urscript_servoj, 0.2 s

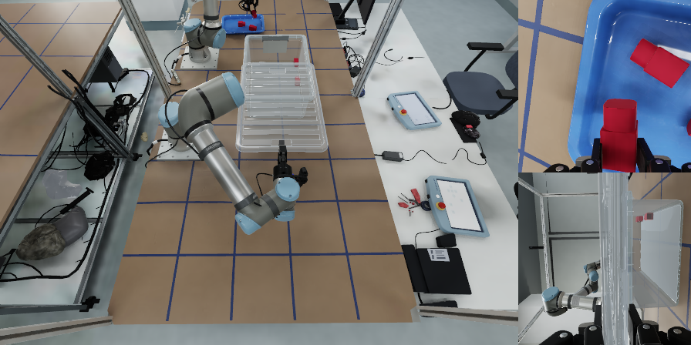R joints 37 -45 66 -21 -52 -90, 511 -561 231, 2 100 0, 0 0 -100, 23. L joints -23 -101 -123 -29 80 139, 374 795 98, 27 19 -94, -92 -25 -31, 33. Camera 424 -1124 1007, -1 48 -87, 100 0 -1
servoj([0.6429, -0.7812, 1.1471, -0.3661, -0.9088, -1.5757]) # right
rq_move(187) # right
servoj([-0.3988, -1.7647, -2.1483, -0.5055, 1.3884, 2.4198]) # left
rq_move(159) # left

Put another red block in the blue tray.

rq_move(254) # right
servoj([-0.3641, -1.8816, -2.1625, -0.3758, 1.3798, 2.4543]) # left
rq_move(254) # left
